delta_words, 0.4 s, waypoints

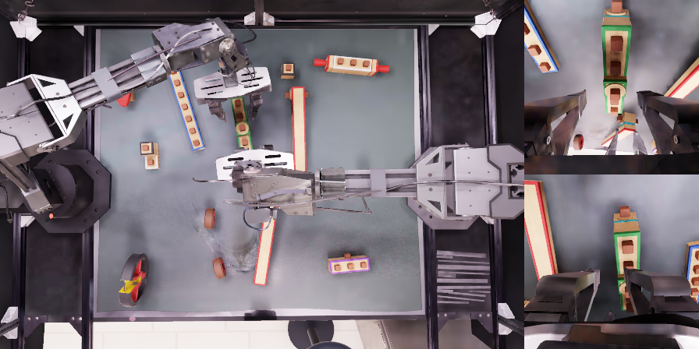R -10 729 81, -1 95 32, -100 2 -8, 23. L -48 732 163, 6 92 -38, 98 2 18, 54. Camera 846, 1 100 4, 100 -1 0

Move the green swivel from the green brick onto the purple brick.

R left 14 up 5 away 6 tipaway 1 ccw 4 tipleft 1 close 1 L right 5 up 10 near 3 tipaway 1 tipright 1 open 1
